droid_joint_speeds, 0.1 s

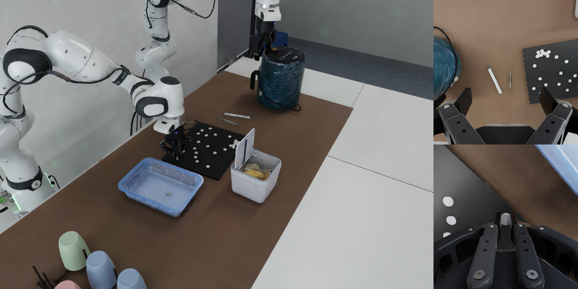R joints 24 16 19 -120 -10 136 92, 420 -5 43, 2 -1 -100, -66 -75 -1, 14. L joints -5 5 0 -85 -1 91 3, 586 392 371, 1 -1 -100, -9 -100 1, 87. Camera 1109 -836 943, -40 68 -62, 85 52 1

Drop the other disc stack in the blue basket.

[-0.24, -0.25, -0.16, -0.07, 0.15, -0.16, -0.50, 1.00, 0.00, 0.00, 0.00, 0.00, 0.00, 0.00, 0.00, 0.00]
